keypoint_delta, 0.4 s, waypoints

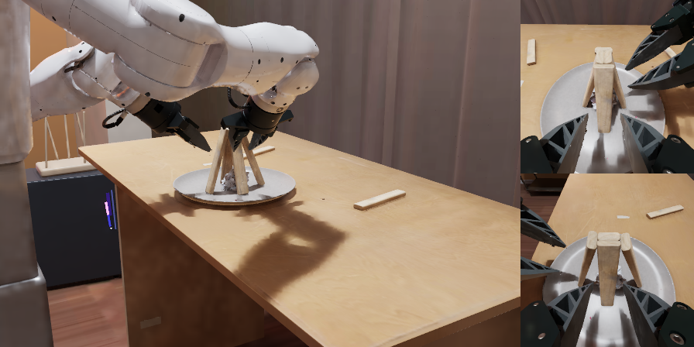R -37 265 1129, -34 73 60, 87 -1 50, 35. L -123 265 1131, 64 67 37, 50 0 -87, 35. Camera 370, 0 27 96, 100 1 0

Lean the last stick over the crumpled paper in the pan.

R511479486488505488513503506 L481472516513496465519488502
